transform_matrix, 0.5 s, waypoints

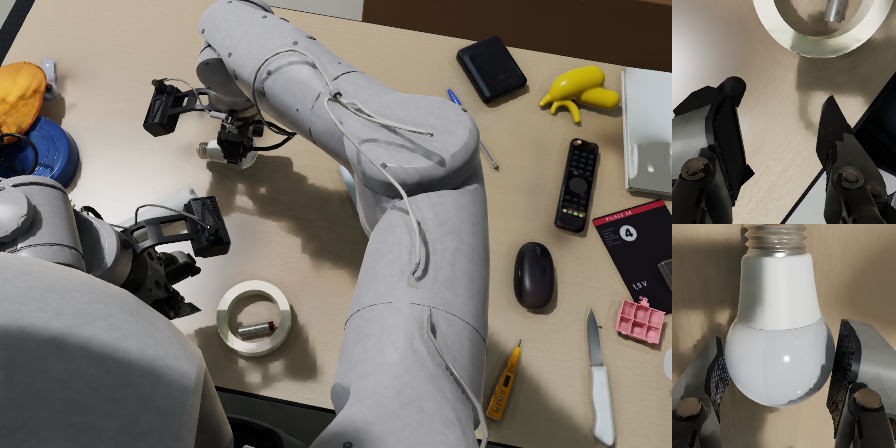R 476 -4 47, 0 13 -99, 100 2 0, 55. L 226 1 100, 13 -36 -92, -85 -52 8, 35. Camera 36 -204 846, 40 4 -92, 16 -99 3
right matrix: -0.022 1.000 -0.003 0.476 0.992 0.022 0.128 -0.004 0.128 0.000 -0.992 0.047; gripper: 0.055
left matrix: 0.506 -0.852 0.131 0.226 -0.778 -0.517 -0.357 0.001 0.372 0.079 -0.925 0.100; gripper: 0.035

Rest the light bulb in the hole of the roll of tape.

right matrix: -0.054 0.998 -0.012 0.430 0.971 0.056 0.231 -0.019 0.232 0.000 -0.973 0.092; gripper: 0.014
left matrix: 0.601 -0.768 0.219 0.229 -0.706 -0.639 -0.304 0.077 0.373 0.028 -0.927 0.110; gripper: 0.046
